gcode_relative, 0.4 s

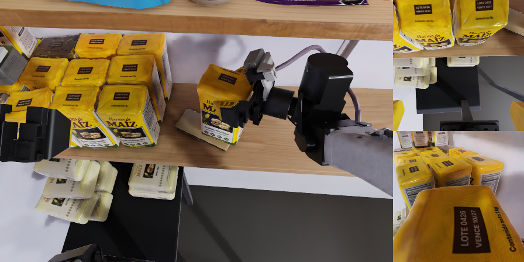R 374 -9 196, 35 92 -15, 93 -36 0, 74. L 191 271 305, 47 -2 -88, -1 -100 1, 94. Camera 59 0 569, 49 10 -87, 11 -99 -6

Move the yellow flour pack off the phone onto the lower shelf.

T1 G91 G1 X43.5 Y-50.9 Z-0.6 A0.2 B-0.1 C-15.5 S35.0
